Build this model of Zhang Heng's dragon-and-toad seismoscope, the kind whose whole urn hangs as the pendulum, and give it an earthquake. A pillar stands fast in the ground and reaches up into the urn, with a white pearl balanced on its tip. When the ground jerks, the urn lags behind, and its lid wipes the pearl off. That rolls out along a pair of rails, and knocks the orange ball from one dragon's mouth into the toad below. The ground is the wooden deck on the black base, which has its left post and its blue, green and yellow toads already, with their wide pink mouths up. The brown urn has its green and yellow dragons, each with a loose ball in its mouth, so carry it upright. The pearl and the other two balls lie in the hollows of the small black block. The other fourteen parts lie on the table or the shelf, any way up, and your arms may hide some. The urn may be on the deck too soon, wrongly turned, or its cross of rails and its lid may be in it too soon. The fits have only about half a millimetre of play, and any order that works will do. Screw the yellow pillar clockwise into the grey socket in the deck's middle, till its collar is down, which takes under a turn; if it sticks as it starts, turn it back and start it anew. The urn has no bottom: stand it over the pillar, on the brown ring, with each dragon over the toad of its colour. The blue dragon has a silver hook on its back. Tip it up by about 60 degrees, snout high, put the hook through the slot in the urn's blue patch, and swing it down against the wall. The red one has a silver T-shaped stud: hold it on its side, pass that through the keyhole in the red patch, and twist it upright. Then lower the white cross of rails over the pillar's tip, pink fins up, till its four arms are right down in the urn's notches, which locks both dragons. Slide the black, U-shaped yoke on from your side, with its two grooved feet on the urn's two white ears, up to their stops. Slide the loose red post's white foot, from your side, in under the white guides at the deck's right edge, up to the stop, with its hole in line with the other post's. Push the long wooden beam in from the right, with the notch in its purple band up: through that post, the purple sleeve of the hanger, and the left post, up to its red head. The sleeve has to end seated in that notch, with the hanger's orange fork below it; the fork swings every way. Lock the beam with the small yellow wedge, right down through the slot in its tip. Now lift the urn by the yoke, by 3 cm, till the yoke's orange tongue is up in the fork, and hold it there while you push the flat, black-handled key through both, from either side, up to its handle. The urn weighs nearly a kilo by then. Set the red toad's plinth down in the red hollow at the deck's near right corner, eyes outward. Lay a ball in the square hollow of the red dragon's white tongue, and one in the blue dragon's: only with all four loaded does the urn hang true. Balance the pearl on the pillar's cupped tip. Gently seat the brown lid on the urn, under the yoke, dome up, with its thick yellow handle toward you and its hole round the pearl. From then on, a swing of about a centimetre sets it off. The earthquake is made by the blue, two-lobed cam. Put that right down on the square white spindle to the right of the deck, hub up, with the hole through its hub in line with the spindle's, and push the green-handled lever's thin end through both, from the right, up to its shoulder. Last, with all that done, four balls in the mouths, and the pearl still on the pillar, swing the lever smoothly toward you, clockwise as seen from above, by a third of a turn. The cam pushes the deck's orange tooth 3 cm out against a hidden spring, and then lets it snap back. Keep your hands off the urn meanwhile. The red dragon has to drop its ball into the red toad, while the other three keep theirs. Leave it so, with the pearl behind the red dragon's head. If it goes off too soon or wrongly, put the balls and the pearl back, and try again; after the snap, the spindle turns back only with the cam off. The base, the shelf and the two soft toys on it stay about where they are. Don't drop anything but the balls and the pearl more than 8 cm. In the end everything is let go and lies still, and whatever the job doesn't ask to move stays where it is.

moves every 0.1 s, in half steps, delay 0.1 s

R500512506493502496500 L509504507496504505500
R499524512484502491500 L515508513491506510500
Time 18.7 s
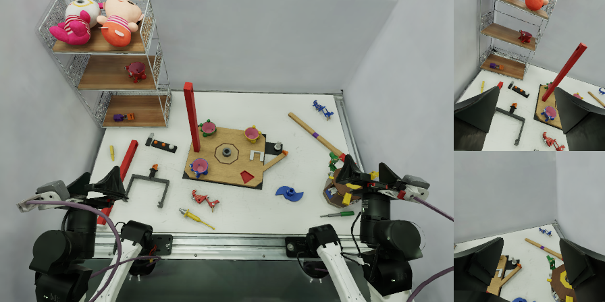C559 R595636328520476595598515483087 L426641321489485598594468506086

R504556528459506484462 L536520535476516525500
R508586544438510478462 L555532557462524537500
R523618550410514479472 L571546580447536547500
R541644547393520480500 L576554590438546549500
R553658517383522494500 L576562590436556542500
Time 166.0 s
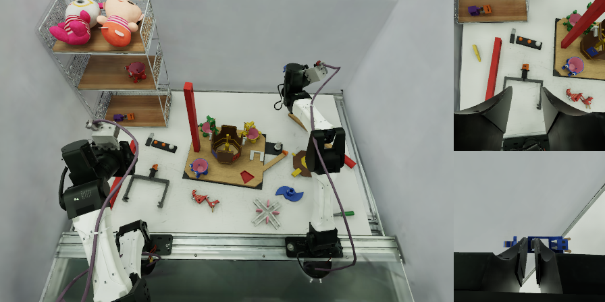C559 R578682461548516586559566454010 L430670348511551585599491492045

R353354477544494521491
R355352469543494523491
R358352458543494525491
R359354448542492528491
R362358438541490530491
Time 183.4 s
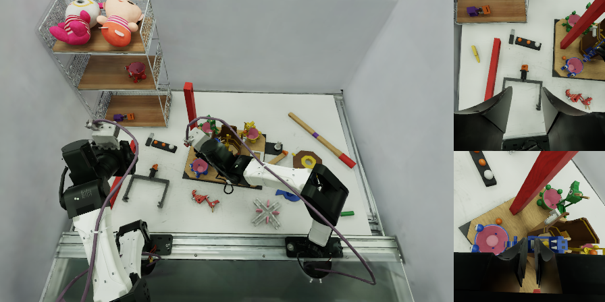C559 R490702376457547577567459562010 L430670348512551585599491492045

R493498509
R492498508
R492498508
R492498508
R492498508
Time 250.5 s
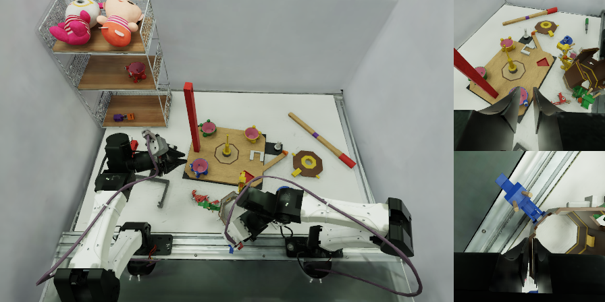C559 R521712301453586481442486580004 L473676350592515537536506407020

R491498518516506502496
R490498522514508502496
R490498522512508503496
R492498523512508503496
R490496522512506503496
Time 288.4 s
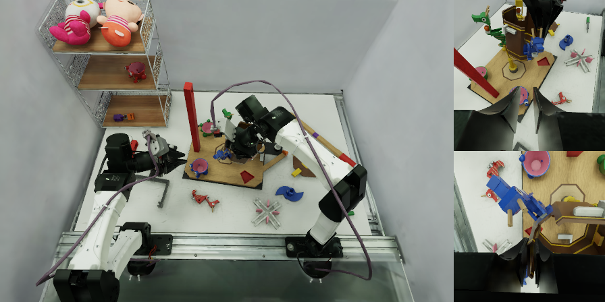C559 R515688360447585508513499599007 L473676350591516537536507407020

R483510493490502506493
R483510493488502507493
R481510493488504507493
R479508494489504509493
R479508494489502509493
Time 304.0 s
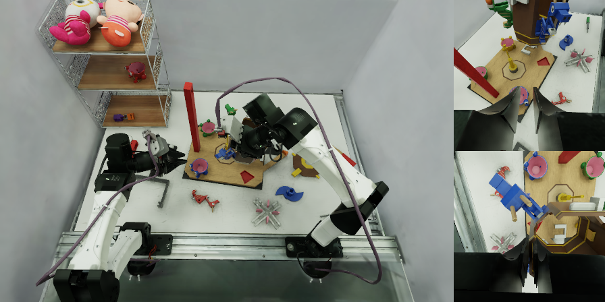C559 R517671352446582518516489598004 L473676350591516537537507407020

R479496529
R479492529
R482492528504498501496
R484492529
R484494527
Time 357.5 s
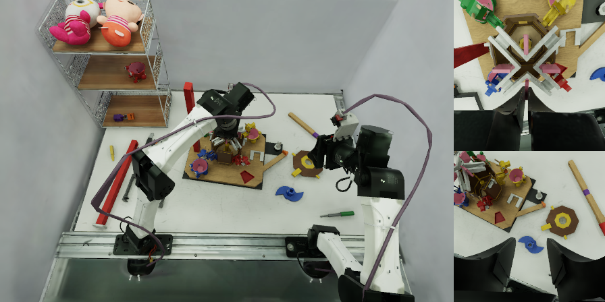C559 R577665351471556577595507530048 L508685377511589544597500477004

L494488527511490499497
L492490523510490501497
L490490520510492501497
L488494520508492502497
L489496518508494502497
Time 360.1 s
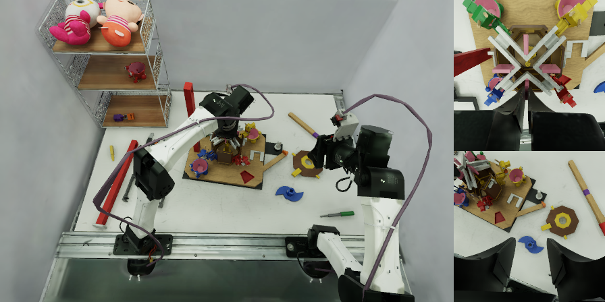C559 R577665351471556577595507530048 L507690381507588548598502482004

L502480501
L502482501
L502482501
L502482501
L502482501
L502482501
L502482501
L502486501
L501494498
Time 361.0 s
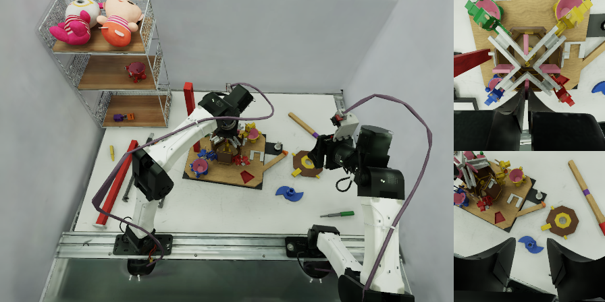C559 R577665351471556577595507530048 L507688381509586550598501482004

hold
L499506498
L499506498
L499506498
L499506498
L499506498
L498506499
L498506499
L498506499
L500506500
L499508502
L501512502
L501516502500500500497
L501524502
L501532502
L505528505
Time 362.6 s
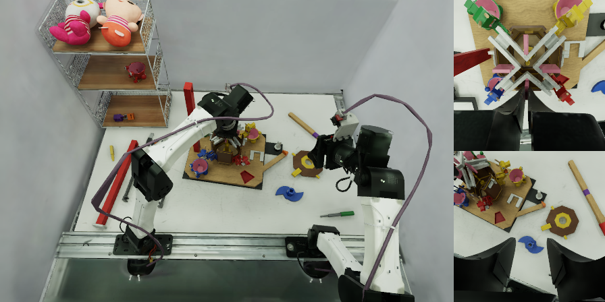C559 R577665351471556577595507530048 L507691380507588548598502482004

L506520508505500495497
L508514508508500494497
L507514506508500494497
L509516507506500493497
L509516505506500493497
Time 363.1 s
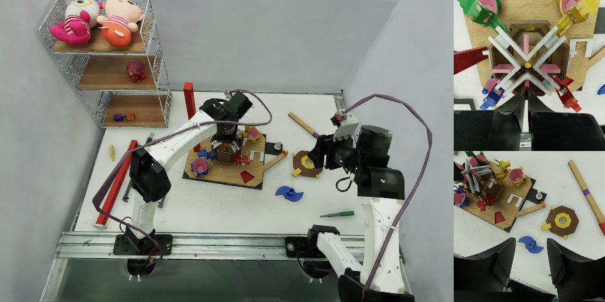C559 R577665351471556577595507530048 L506696380507588547598502482004

L509518505505500495497
L508518502505500495497
L508512502505500495497
L508508502505500495497
L508500502505500495497
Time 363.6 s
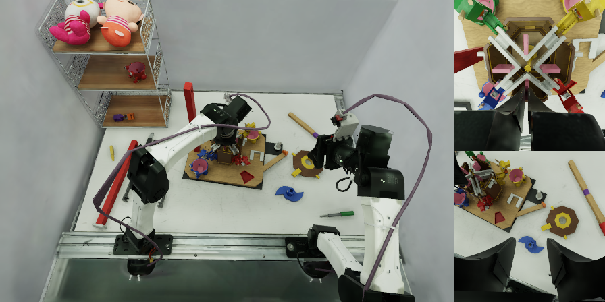C559 R577665351471556577595507530048 L506700379507588547598502482004

L508496502505500495497
L508496502
L506496502
L506496502
L504496501
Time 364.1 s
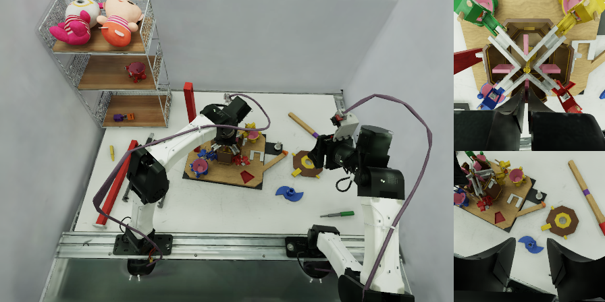C559 R577665351471556577595507530048 L506700380508587548598501483004

L504498501
hold
hold
hold
hold
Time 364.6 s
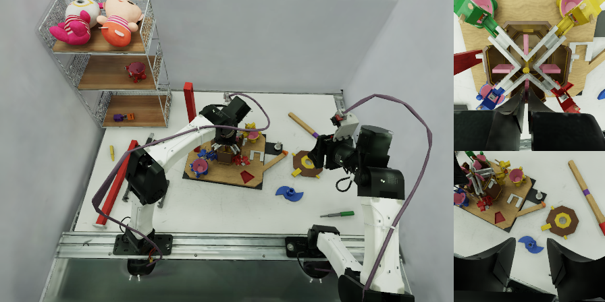C559 R576665351471556577595507530048 L507699380509586549598500483004

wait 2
L500506500
L500508500
L501512498
L501514498
L502516499
L504512501
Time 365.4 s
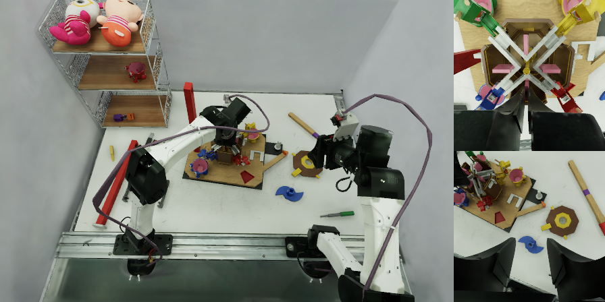C559 R576665351471556577595507530048 L506702380508587548599500483004

L504510501
L504510501
L504512501
L502512501
L500516500
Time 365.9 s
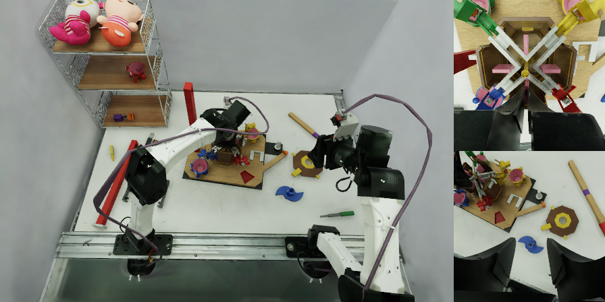C559 R576665351471556577595507530048 L507704380509587549598500483004

L500518500
L500520500
L500520500
L500520500
L500520500
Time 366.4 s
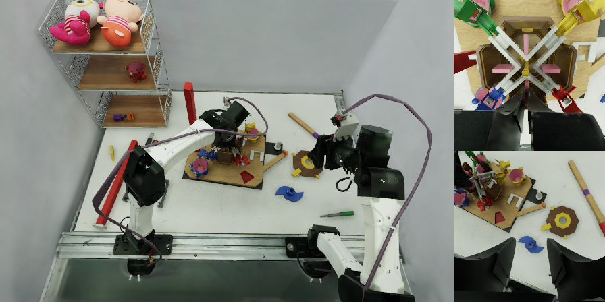C559 R576665351471556577595507530048 L507704380510586550598499483004

L500520500
L500520500
L500518500
L500518500
L500512500
L500510500
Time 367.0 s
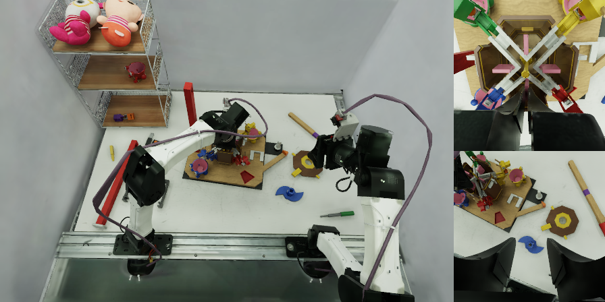C559 R576665351471556577595507530048 L507705380510586550598499483004

L500508500
L500504500
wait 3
L500500500
L500500500500500500532
L500500500500500500532
L500498500501500498527
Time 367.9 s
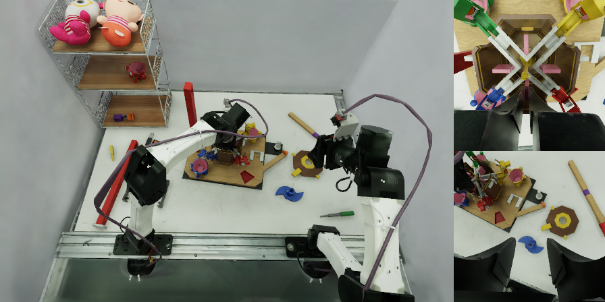C559 R576665351471556577595507530048 L507707380508587549599501483033

L500490500
L500488500
L501488498
L501488498
L501488498
L500488500
L499488498
L499488498
L496484491500500500500
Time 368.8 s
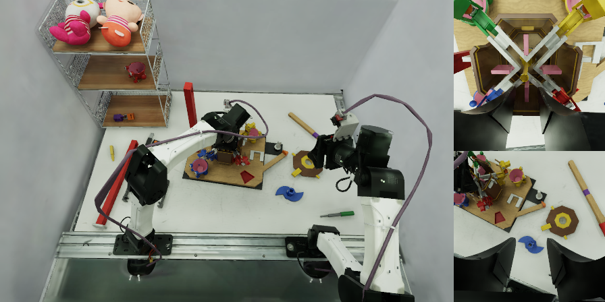C559 R576665351471556577595507530048 L507706379508586550599500483035

L494480484
L492466475495504503500
L489450464494508507500
L489418472497510503500
L492388485501512498500
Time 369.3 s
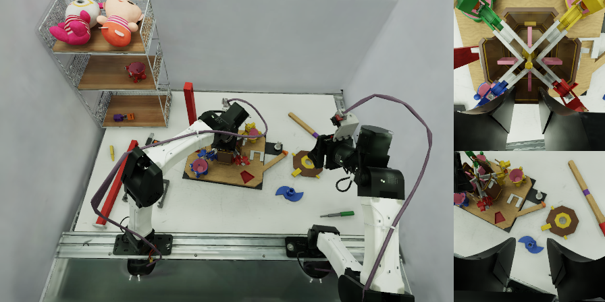C559 R576665351471556577595507530048 L506701377509587549598500482035

L481358503508504492500
L470342512516500488500
L452340509519492485500
L436342507519484483500
L422354503517476476500
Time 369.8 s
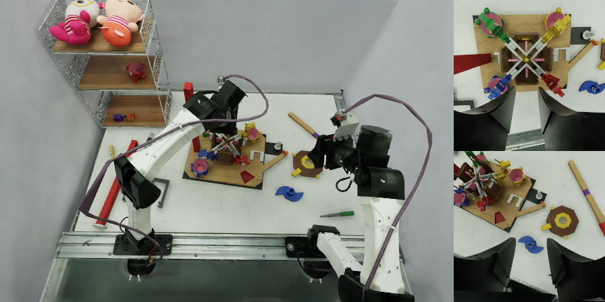C559 R576665351471556577595507530048 L504671380518577561598490484035

L418362502516470471500
L408376501512464466500
L406380503511462462500
L404384496512462458500
L404388486512462456500
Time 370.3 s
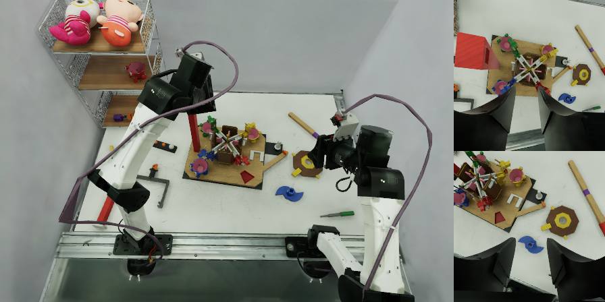C559 R576665351471556577595507530048 L487643382519563575595468502035

L404386471514464452500
L404380465517464449500
L410392464515464448500
L417408468512466449500
L437464501497468451500
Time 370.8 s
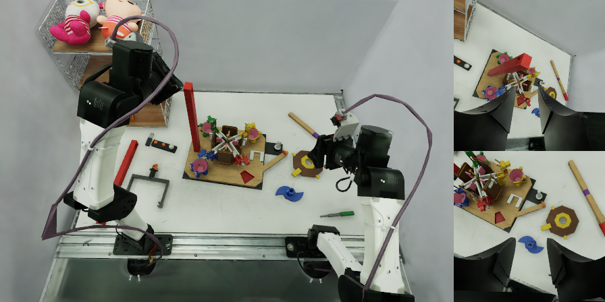C559 R576665351471556577595507530048 L466618375515545588577439518035

L453512533482470453500
L465574573463470454500
L473610604453470453500
L469640618445470451500
L462642620448468448500
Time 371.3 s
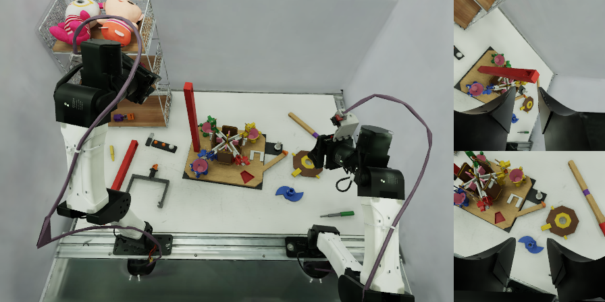C559 R576665351471556577595507530048 L453627383506556582551428546035

L453640609451464447500
L446632597457462446500
L445634584458464449500
L445646578458464451500
L450658567455468452500
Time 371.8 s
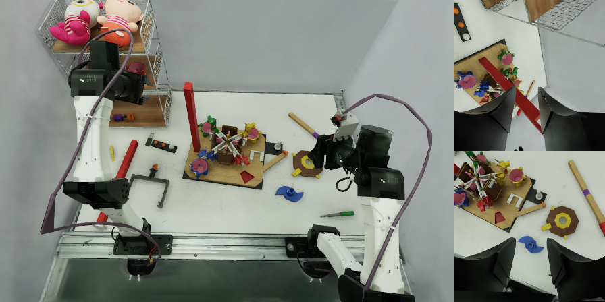C559 R576665351471556577595507530048 L440653397505577563514437576035

L455666558455468454500
L457672542453468452500
L458672530453466452500
L456672515453464452500
L457672505453462452500
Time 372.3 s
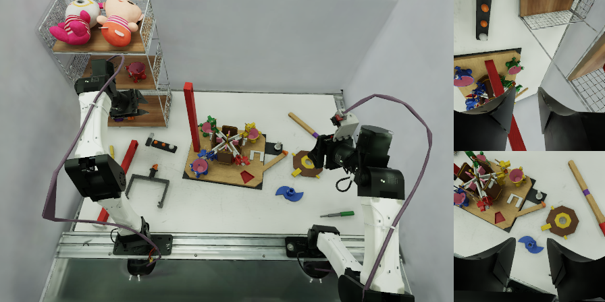C559 R576665351471556577595507530048 L429684401514590541481462591035

L463670492455462452500
L468666483455462452500
L484650483463468461500
L497632487470476467500
L513598491480486476500
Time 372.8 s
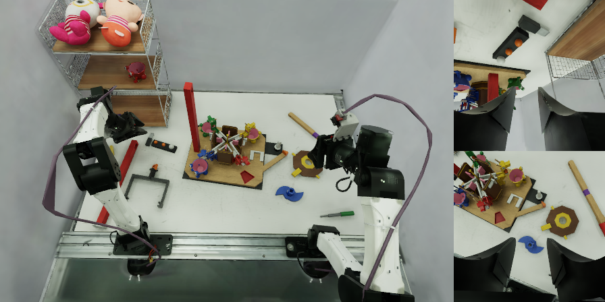C559 R576665351471556577595507530048 L422712397526594522456491589035

L519570497486492482500
L516546500489496487500
L515532500491498487500
L514530496491500487500
L512530493489500489500
